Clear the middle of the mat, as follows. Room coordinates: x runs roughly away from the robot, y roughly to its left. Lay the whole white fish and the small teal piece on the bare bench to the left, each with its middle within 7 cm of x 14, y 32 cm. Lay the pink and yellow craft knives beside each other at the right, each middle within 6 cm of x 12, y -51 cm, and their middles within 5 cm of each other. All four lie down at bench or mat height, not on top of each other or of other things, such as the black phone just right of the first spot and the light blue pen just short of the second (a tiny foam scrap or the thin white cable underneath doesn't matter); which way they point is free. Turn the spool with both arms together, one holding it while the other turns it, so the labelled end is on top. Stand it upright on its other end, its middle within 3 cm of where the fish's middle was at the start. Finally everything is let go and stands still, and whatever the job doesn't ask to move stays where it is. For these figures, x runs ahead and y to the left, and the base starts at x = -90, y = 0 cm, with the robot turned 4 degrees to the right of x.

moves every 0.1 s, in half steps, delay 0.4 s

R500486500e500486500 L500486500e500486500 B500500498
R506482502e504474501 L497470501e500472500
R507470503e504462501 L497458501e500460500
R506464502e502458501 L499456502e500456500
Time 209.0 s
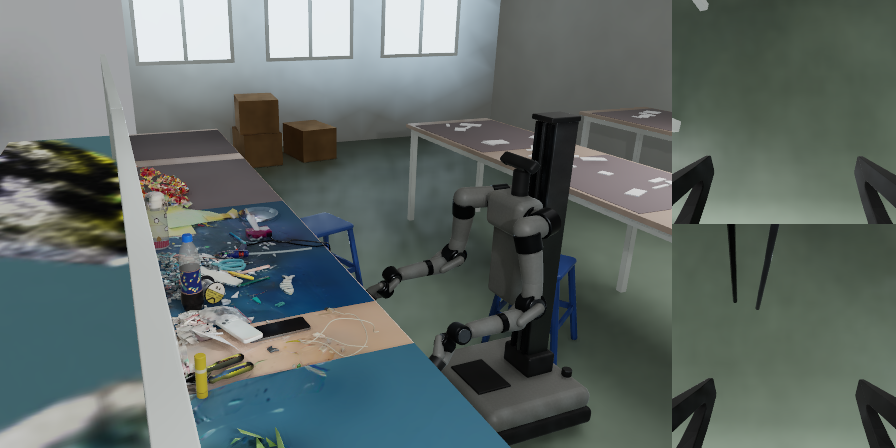C520 R508791786428568485461478590089e619736820 L559789658435565461466521591089e665736710

R504462501e502456501 L497454501e500456500
R504462501e502458501 L499456502e500456500
R504462501e502458501 L499456502e500456500
R506462502e502458501 L499456502e500456500
R504462501e502458501 L499456502e500456500
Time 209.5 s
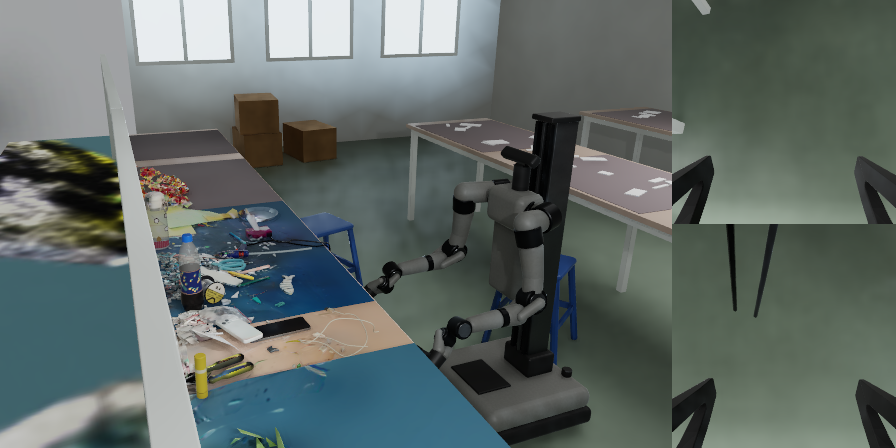C520 R508785786428568485461478590089e619730820 L559783658435565461466521592089e665730710

R504462501e502458501 L497454501e500456500
R504462501e502458501 L497456501e500456500
R504462501e502458501 L499456502e500456500
R504462501e502456501 L499454502e500456500
R504462501e502456501 L499456502e500456500
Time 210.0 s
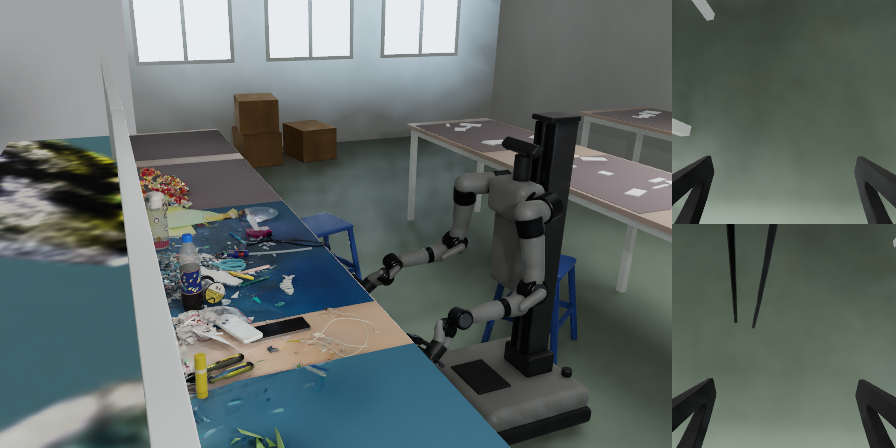C520 R508776786428568485461478590089e619721820 L559774658435565461466521592089e665721710

R504460501e502458501 L499456502e500456500
R504462501e502458501 L499456502e500456500
R504460501e502458501 L499456502e500456500
R504460501e502456501 L500456500e500456500
R502460501e502456501 L499456502e500456500
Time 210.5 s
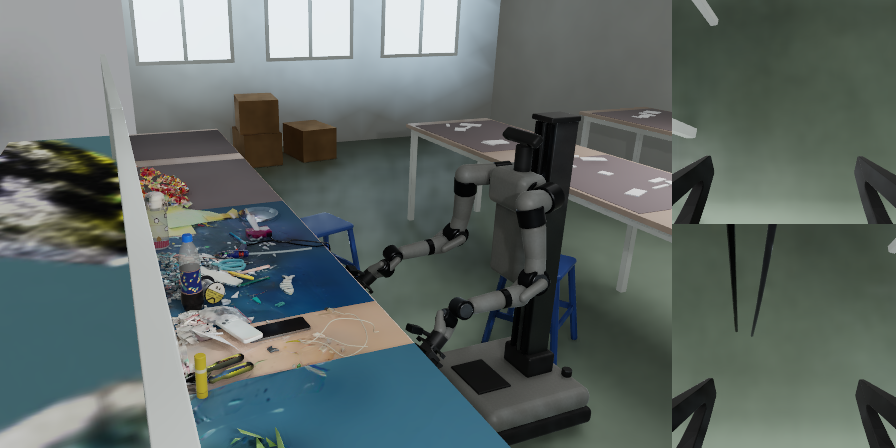C520 R508768786428568485461478590089e619713820 L559765658435565461466521592089e665713710

R502460501e500456500 L500456500e500456500
R502460501e502458501 L500456500e500456500
R504460501e502458501 L500456500e500456500
R504460501e502458501 L500456500e500456500
R502460501e502456501 L500456500e500456500
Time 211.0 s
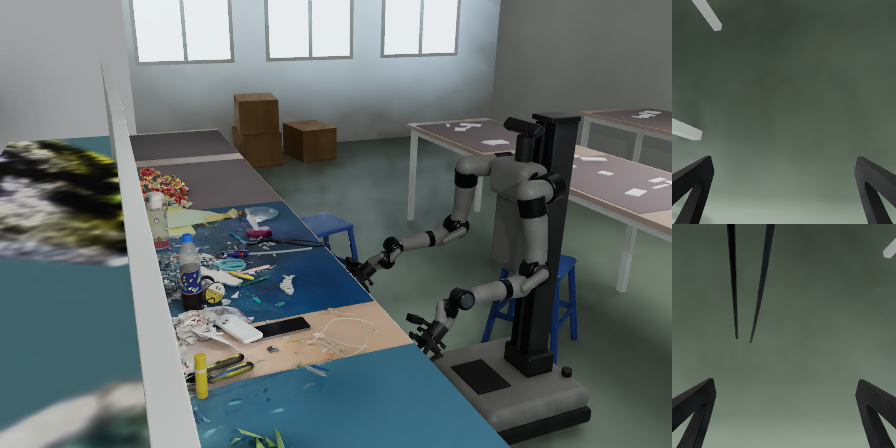C520 R508759786428568485461478590089e619704820 L559757658435565461466521592089e665704710

R502460501e500456500 L500456500e500456500
R502460501e502458501 L498456499e500456500
R504460500e502458501 L500456500e500456500
R504460500e502458501 L500456500e500456500
R504462501e502456501 L500456500e500456500
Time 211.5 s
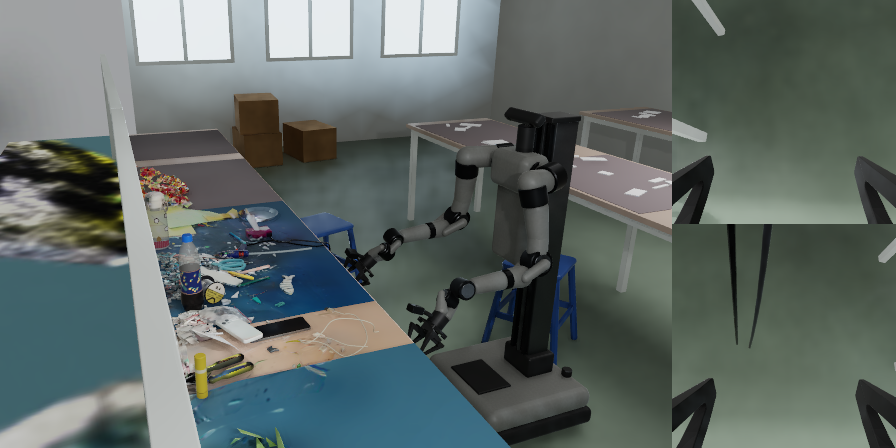C520 R508751786428568485461478590089e619696820 L559749658435565461466521592089e665696710

R502460501e500456500 L500456500e500456500
R502460501e500458500 L500456500e500456500
R504460501e502458501 L500458500e500456500
R504460501e502458501 L500458500e500456500
R502460501e500456500 L500456500e500456500
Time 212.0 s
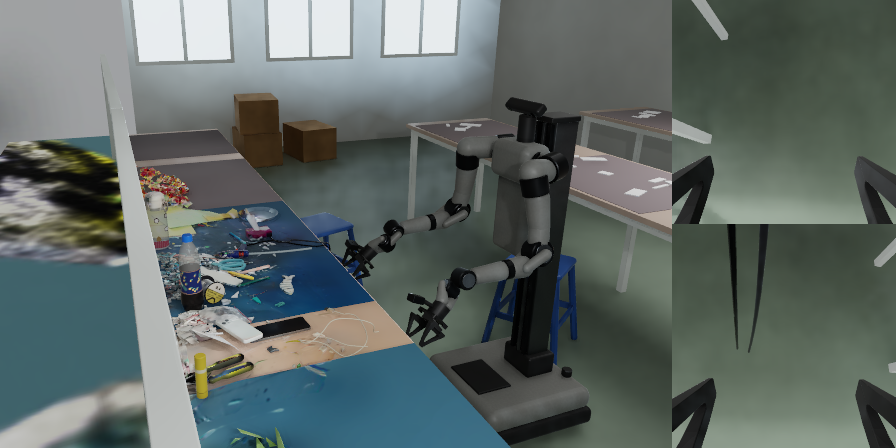C520 R508742786428568485461478590089e619687820 L559740658435565461466521592089e665687710

R502460501e500456500 L500456500e500456500
R502460501e502458501 L500456500e500456500
R504460500e502458501 L500456500e500456500
R504460500e502458501 L500456500e500456500
R502460501e502456501 L500456500e500456500
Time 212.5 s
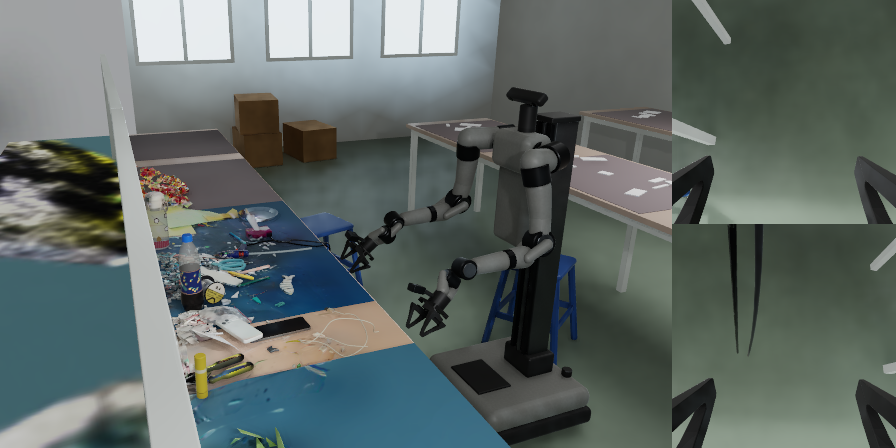C520 R508734786428568485461478590089e619678820 L559731658435565461466521592089e665679710

R502460501e500456500 L500456500e500456500
R504460501e502456501 L500458500e500456500
R504460501e502458501 L500458500e500456500
R502460501e502458501 L500456500e500456500
R502460501e500456500 L500456500e500456500
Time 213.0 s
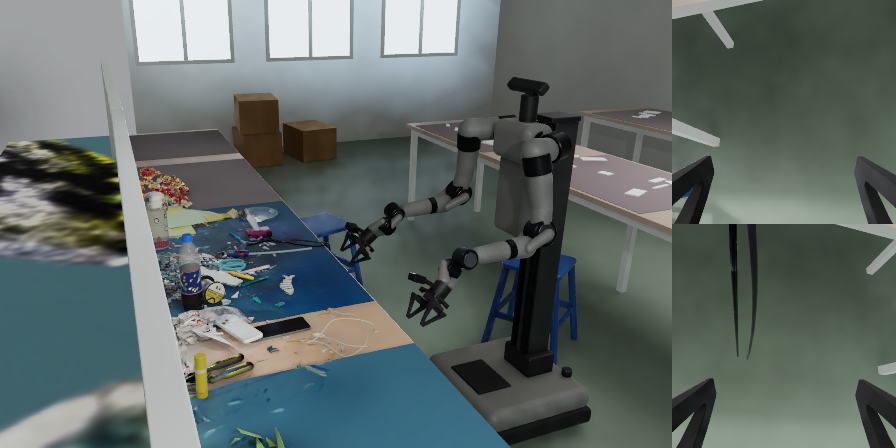C520 R508725786428568485461478590089e619670820 L559723658435565461466521592089e665670710

R502460501e502456501 L500456500e500456500
R504460501e502458501 L500456500e500456500
R504460500e502458501 L500456500e500456500
R504462501e502458501 L500456500e500456500
R502462501e500456500 L500456500e500456500
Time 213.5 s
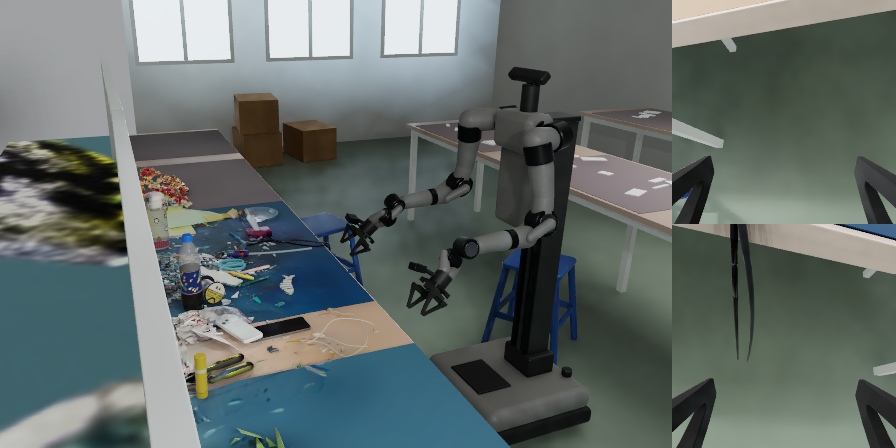C520 R508716786428568485461478590089e619661820 L559714658435565461466521592089e665661710

R502460501e500456500 L500458500e500456500
R502460501e502458501 L500458500e500456500
R504462501e502458501 L500456500e500456500
R504460501e502458501 L499456502e500456500
R504460500e502456501 L499456502e500456500
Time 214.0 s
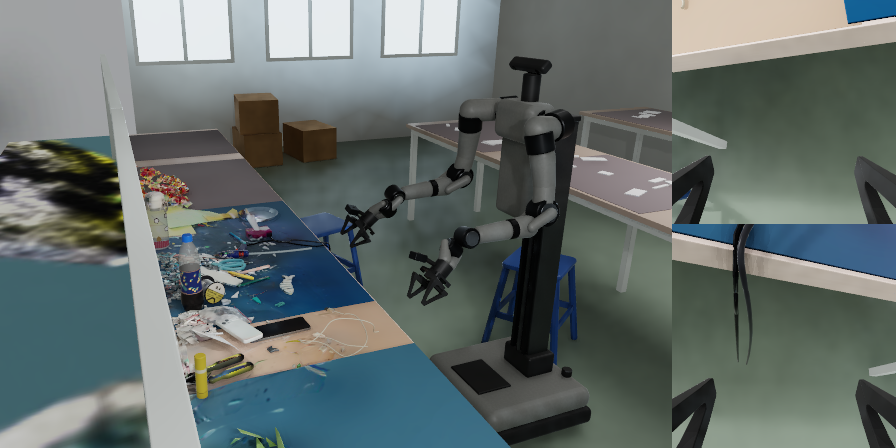C520 R508706786428568485461478590089e619651820 L559704658435565461466521592089e665651710

R502460501e500456500 L500456500e500456500
R502466501e500462500 L500462500e500462500
R504480501e502478501 L497476501e500476500
R504494501e502488501 L499490502e500486500
Re501490498 Le499490502
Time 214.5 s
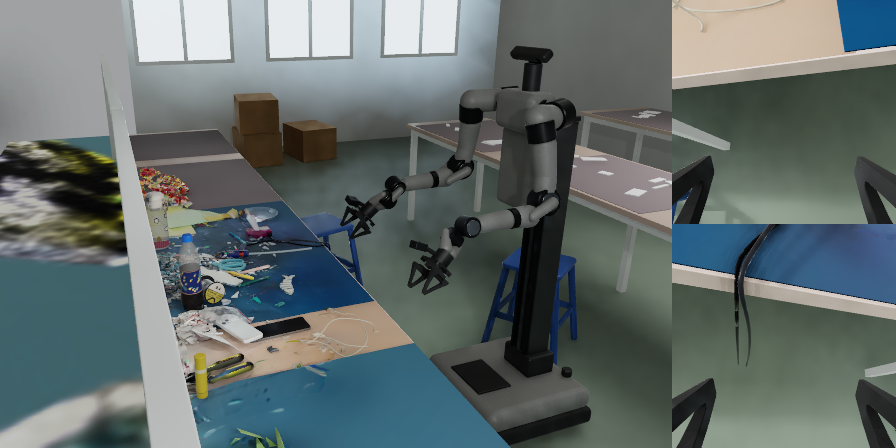C520 R508698786428568485461478590089e619643820 L559695658435565461466521592089e665643710

R504502501e501490498 Le499490502
R504502501e501490498 Le497490501
R504502501
hold
hold
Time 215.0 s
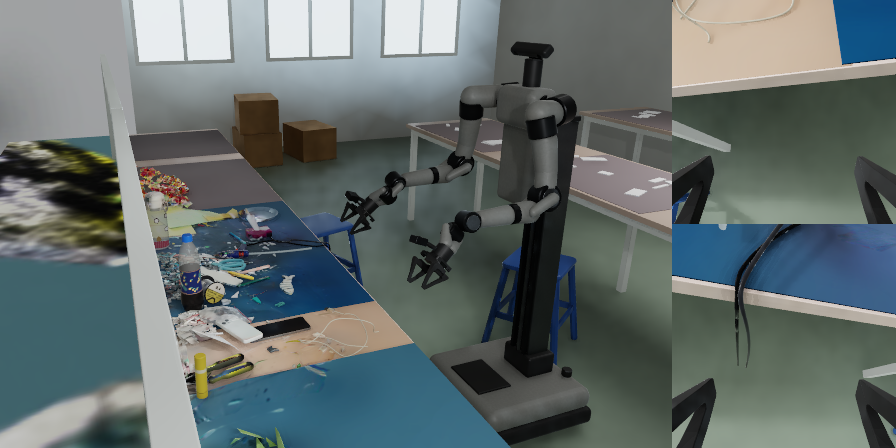C520 R508694786428567485461478590089e619640821 L559692658435565461466521592089e665640710

hold
R512498492503486497460 L510496513501510496470
R525496482507472494460 L519494527502520494470
R540492471509456489460 L536496540502532490484
R549494468512448486474 L549506550504540484500
R549494470514446486489 L553504551502542484500
R544488472515446489500 L551500549502542484500
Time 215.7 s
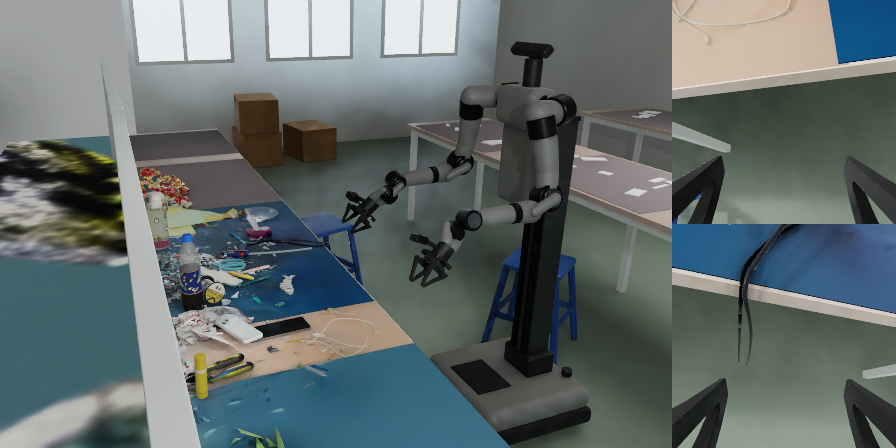C520 R510694785430569482456477587064e619639823 L559690659434565464470521593066e667639708

R538480470515444491500 L550500552504542484500
R539480468513444490500 L549500550502542484500
R541482469513444490500 L549500550502542486500
R539480466512444492500 L548496552503542486500
R538480464513444494500 L548496552502542486500
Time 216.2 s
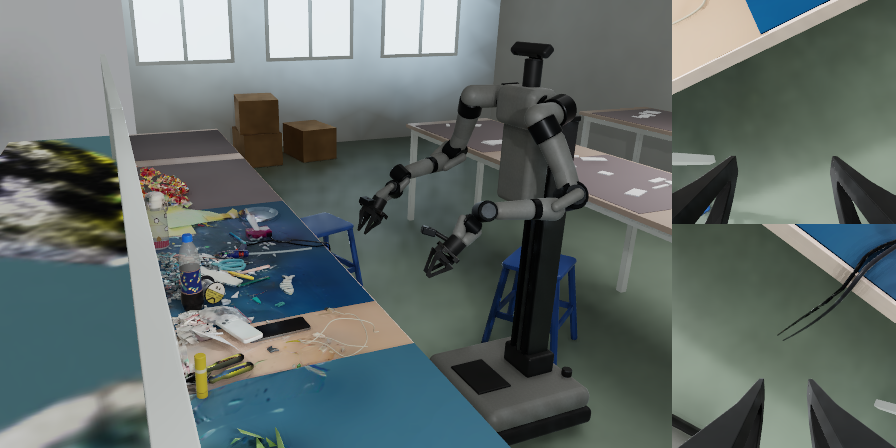C520 R523696777451579464422478559027e616632837 L568689671433573487502520598058e681635699

R539482466515444495500 L547494554499542487500
R541488469517444496500 L546494551496542488500
R539488473518444499500 L545494548496544488500
R541486469518444503500 L545494548494544487500
R541486469517444505500 L542490545491542490500
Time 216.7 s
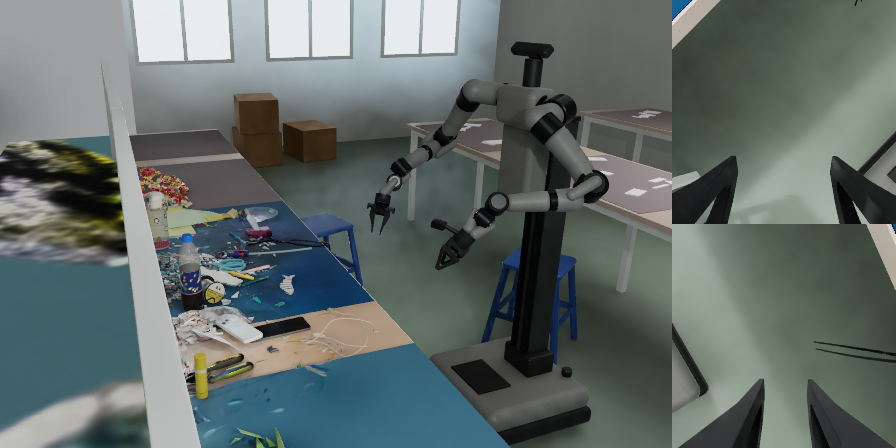C520 R536693767480587455402483511027e606620844 L580689684443581512540515590058e690624687

R541488467517444505500 L540486546490542492500
R542488465519444507500 L543490548491544490500
R542486461516444509500 L542490545491544490500
R542486461517444507500 L540488544491542490500e484456481
R542488465519444507500 L540488546491542490500e483460484
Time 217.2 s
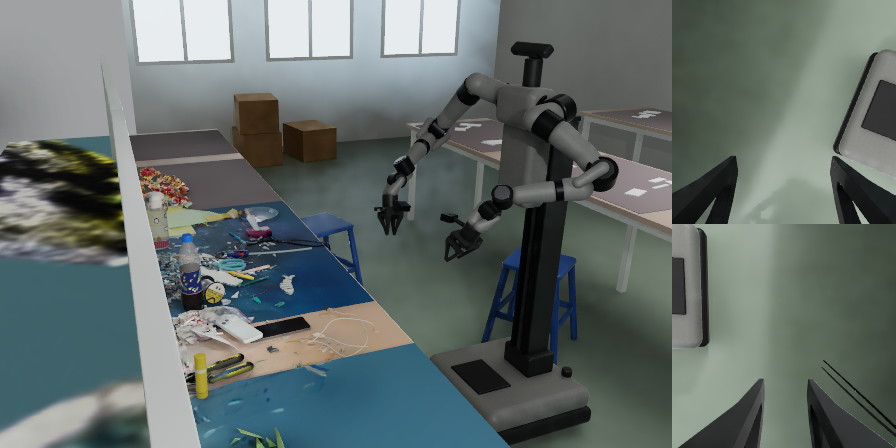C520 R550692758503595468411487456027e599611841 L593688699463588529574510566058e693612679

R543488463519444507500 L537484543490544492500
R535488467515454506500 L526484532491536494500
R526490474511462504500 L524490531494528493500
R517492485509472504500 L517496522495520496500
R512496492507482503500 L509494516498516499500e485480494
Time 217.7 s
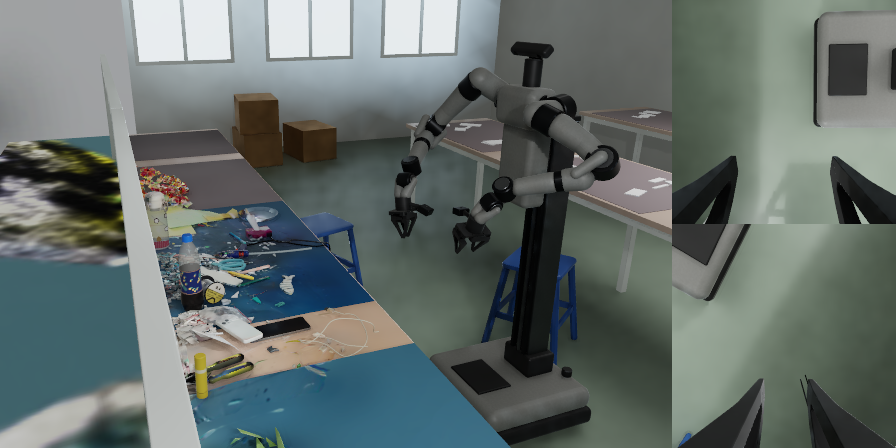C520 R561690751509598484441492420027e594607835 L605688712484593533593504536058e691603675

R503498497506490502500 L503494510500508500500e485480494
R500498500504496501500 L491494494
L489498489
L493498495
L493498495
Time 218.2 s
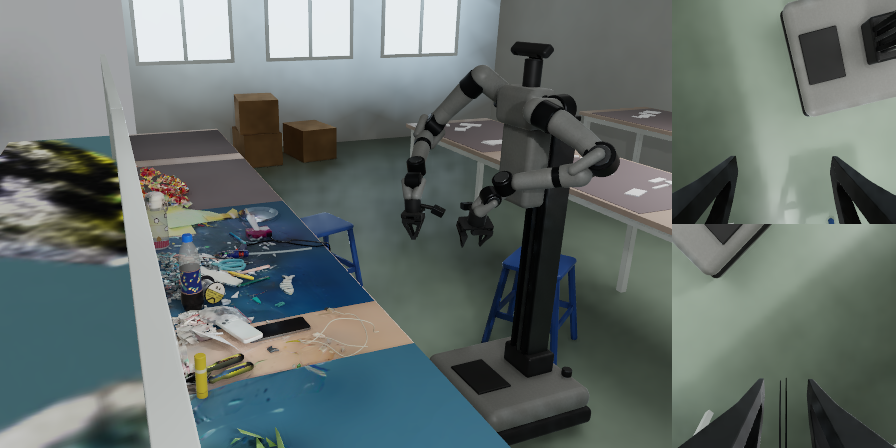C520 R568689745509600495467498406027e591605828 L612686720497595532599499513058e689600674

L495498496
L497498497
hold
hold
hold
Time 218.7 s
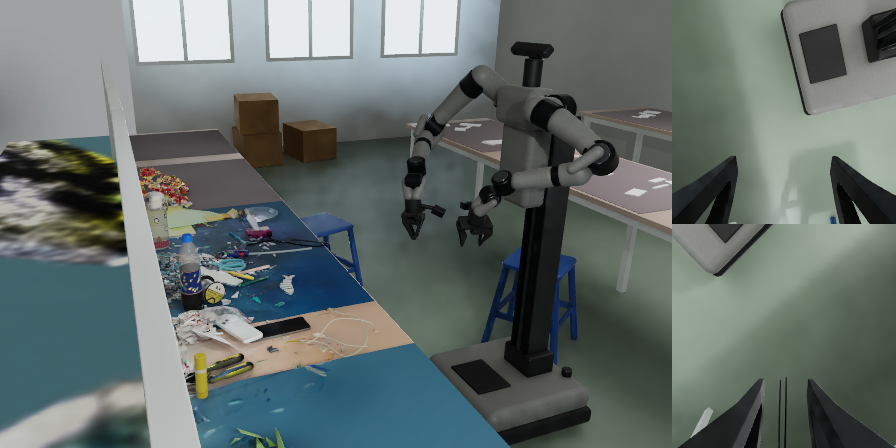C520 R568689745508600496468499405027e591605828 L611685720497595531599500513058e688599673

B505500500
B510499501
B515498501
B518498501
B519497500
B519497500
B518496501
B518496501
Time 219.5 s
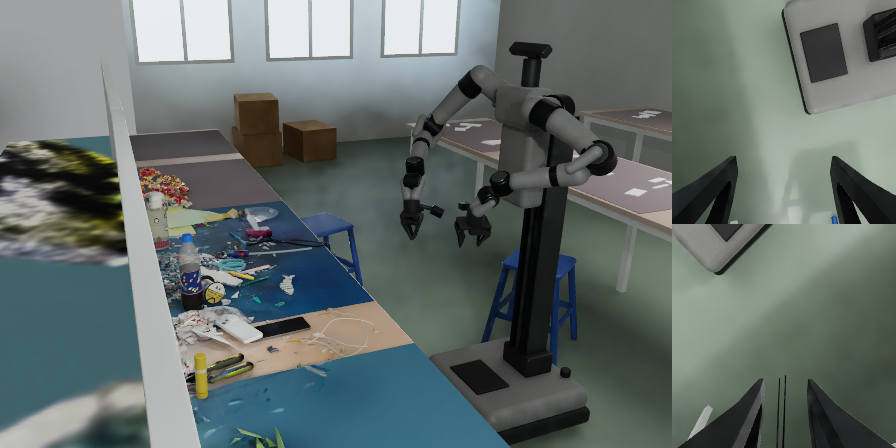C520 R566689744508600497468500405027e589605827 L609685718496595531599500513058e686599673

B518496501
B518497500
B519497500
B519497501
B519496501
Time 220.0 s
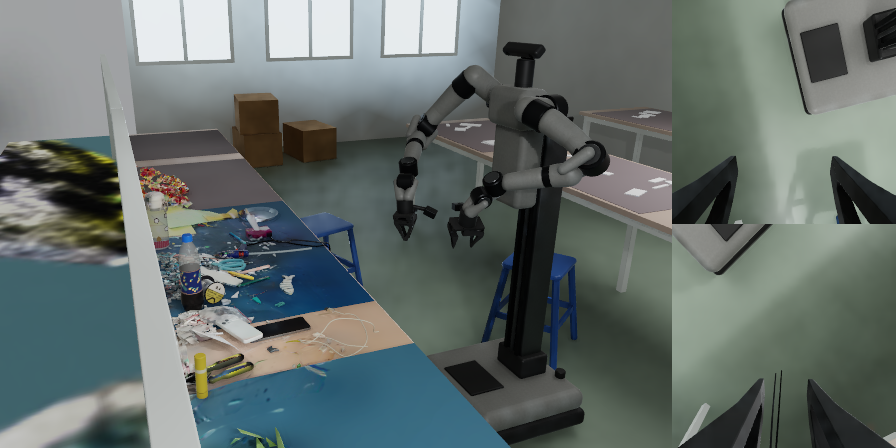C520 R560689742508600497468500405027e583605825 L603685717496595531599500513058e680599671

B519496501
B518496501
B518497501
B518497501
B518497501
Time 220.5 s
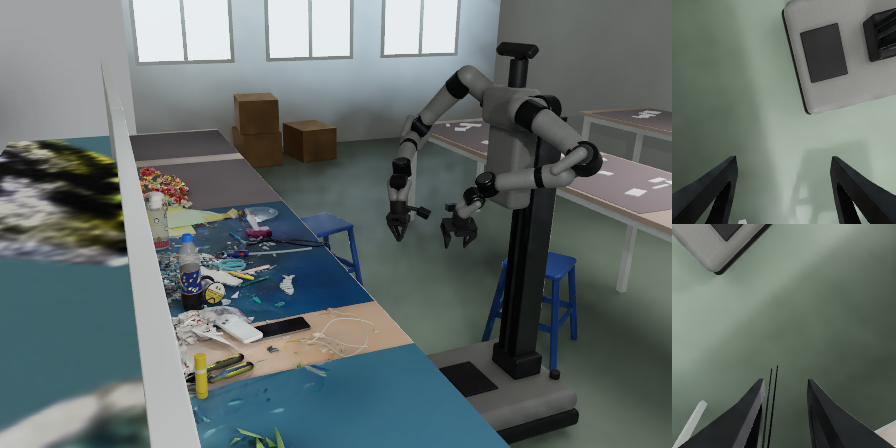C520 R554689741508600497468500405027e577605823 L597685715496595531599500513058e675599669

B519496501
B519496501
B519496501
B519496501
B518497501
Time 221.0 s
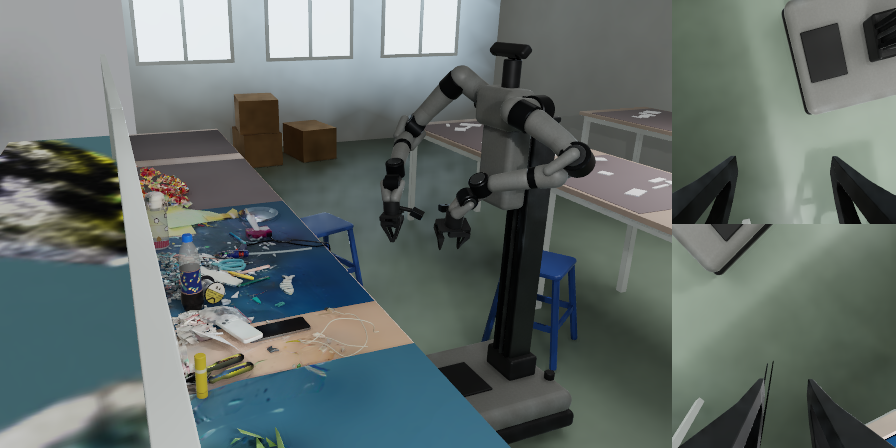C520 R549689739508600497468500405027e571605822 L592685713496595531599500513058e669599668

B518497501
B518497501
B518496501
B519496501
B519496501
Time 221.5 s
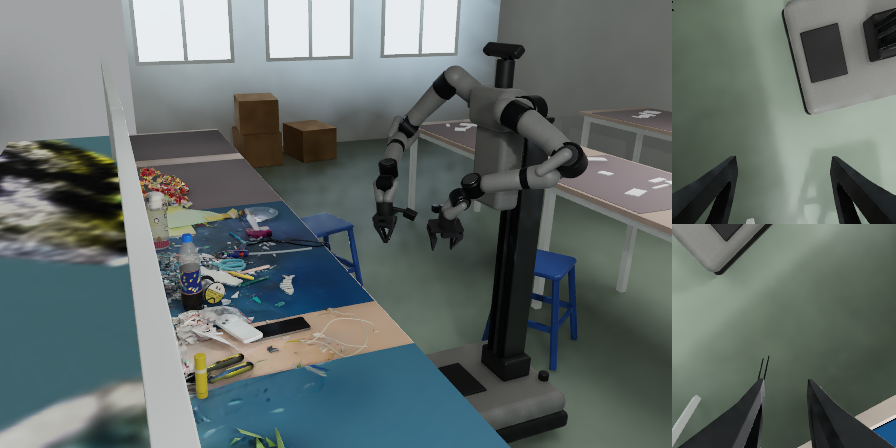C520 R543689737508600497469500405027e565605820 L586685712496595531599500513058e663599666

B519497501
B519497501
B518497501
B518496501
B518496501
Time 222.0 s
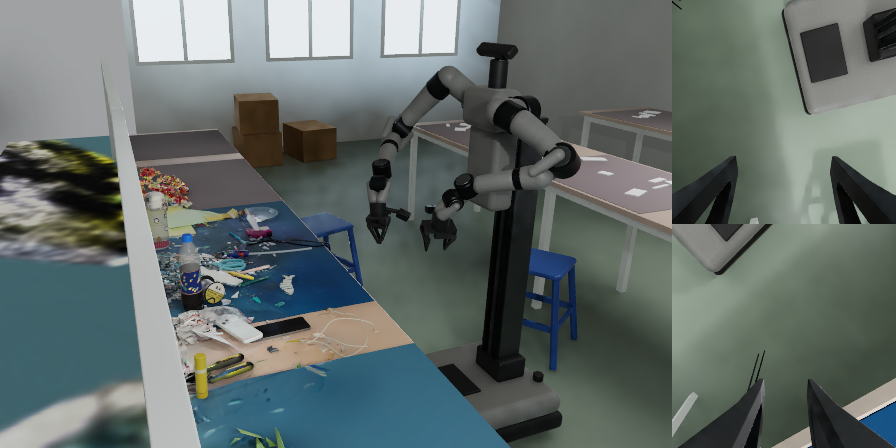C520 R537689735508600497469500405027e559605818 L580685710496595531599500514058e657599665

B518496501
B519496501
B519497501
B519497500
B519497501
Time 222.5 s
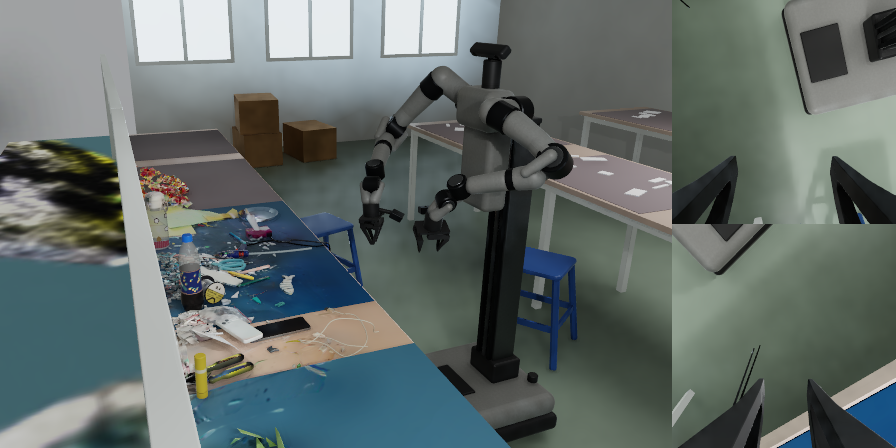C520 R531689733508600497469500405027e554605817 L575685708496595531599500514058e652599663

B518496501
B518496501
B518496501
B518497501
B519497501
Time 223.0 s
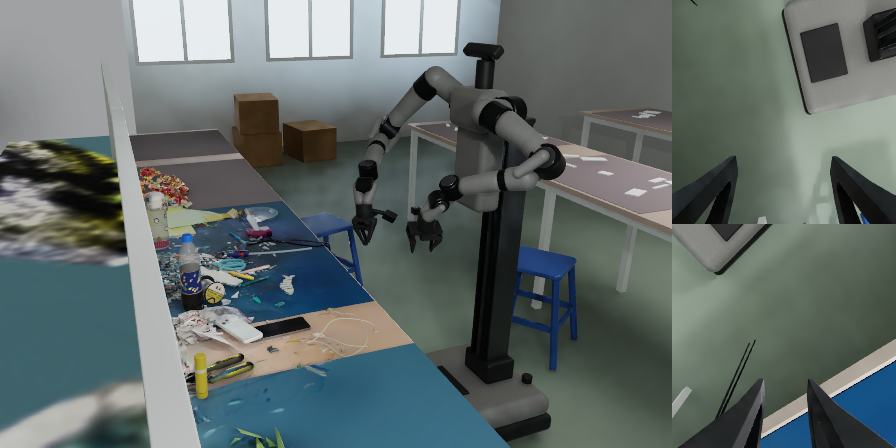C520 R525689731508600497469500405027e547605815 L568685706496595531599500514058e646599662

B519497501
B519496501
B519496501
B518496501
B518496501
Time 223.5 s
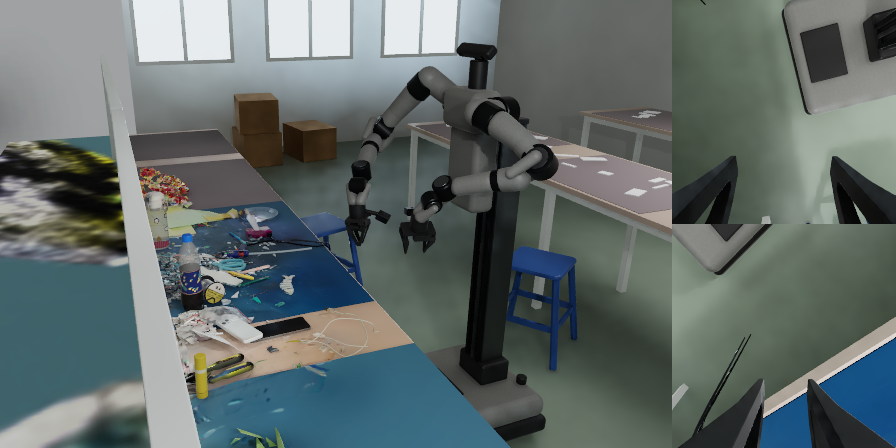C520 R519689730508600497469500405027e541605813 L562685705496595531599500514058e640599660

B518497500
B518497500
B519497501
B519496501
B519496501
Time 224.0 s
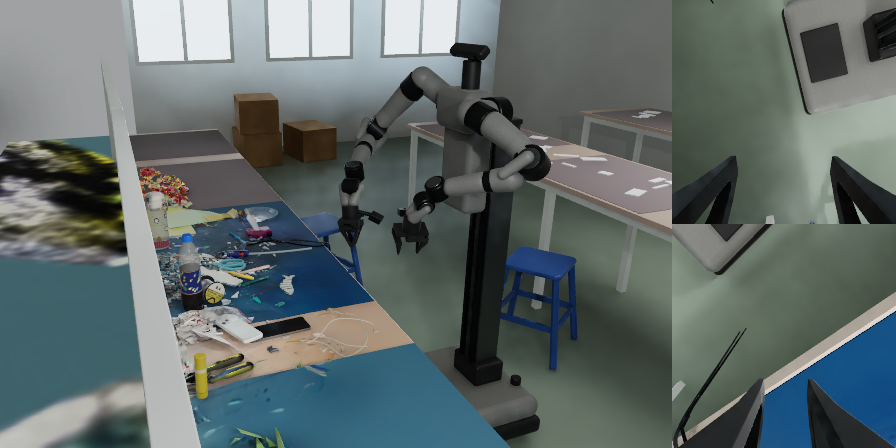C520 R514689728508600497470500405027e536605811 L557685703496595531599500514058e635599659

B519496501
B518496501
B518497501
B518497501
B518497501
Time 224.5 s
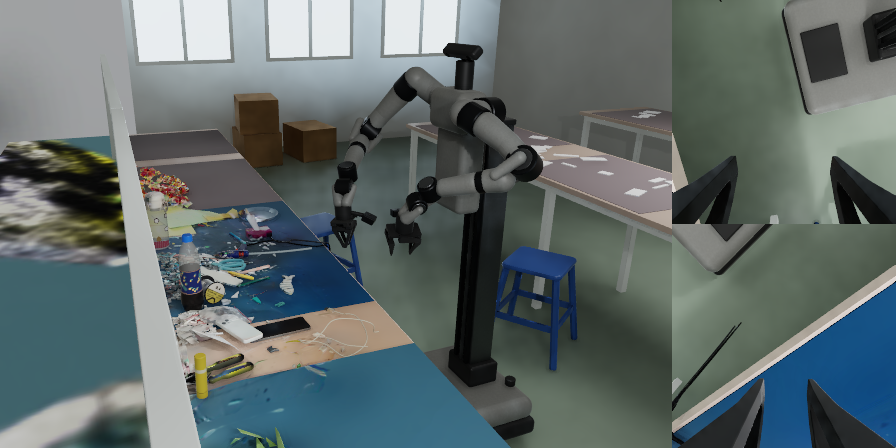C520 R507689726508600497470500405027e529605809 L551685701496595531599500515058e629599657

B519496501
B519496501
B519496501
B519496501
B518497501
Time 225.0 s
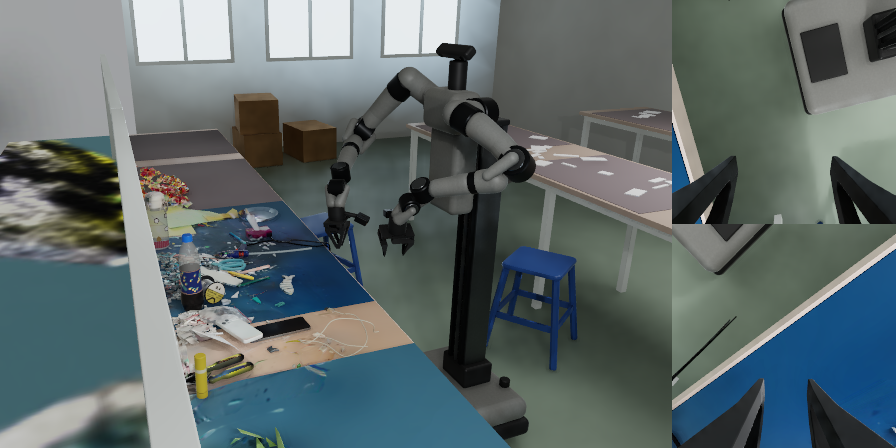C520 R502689724508600497470500405027e523605807 L545685699496595531599500515058e623599655

B518497501
B518497501
B519496501
B519496500
B519496500
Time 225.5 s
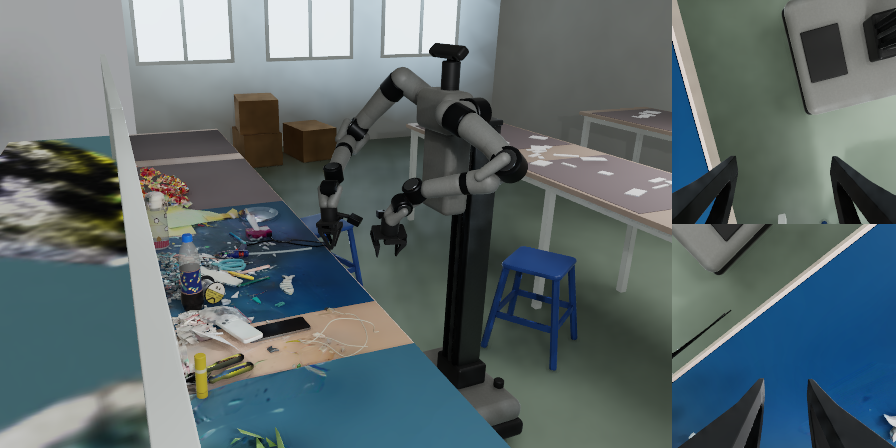C520 R496689722508600497470500405027e517605806 L539685698496595531599500515058e617599654

B518497501
B518497501
B518497501
B519496501
B519496501
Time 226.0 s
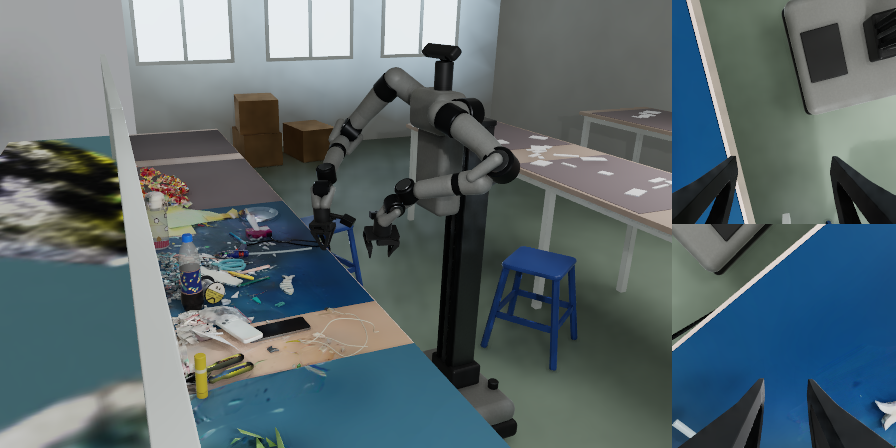C520 R490689721508600497470500405027e512605804 L534685696495595531599500515058e612599652

B519496501
B519496501
B518497501
B518497501
B518497501
